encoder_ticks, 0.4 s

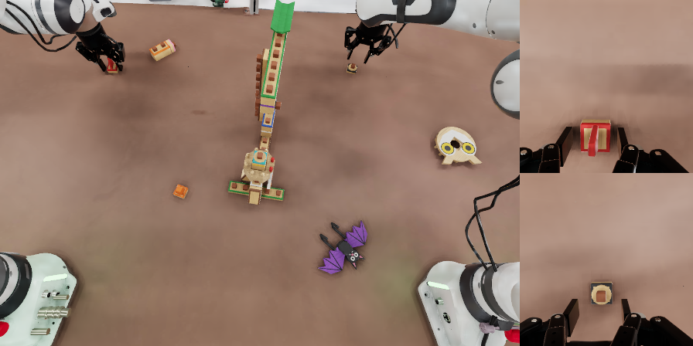R joints 14 51 0 -75 1 125 29, 721 -339 62, 0 0 -100, -26 -97 0, 52. L joints -13 45 9 -93 -9 138 -1, 683 489 14, 0 0 -100, 3 -100 0, 53. Camera 5 1 790, 37 -2 -93, 2 -100 3
2206,2623,2044,1200,2059,3471,2380,52,1905,2556,2152,984,1947,3613,2037,53

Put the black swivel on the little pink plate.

2206,2623,2044,1200,2059,3471,2380,53,1907,2561,2151,994,1945,3606,2038,13
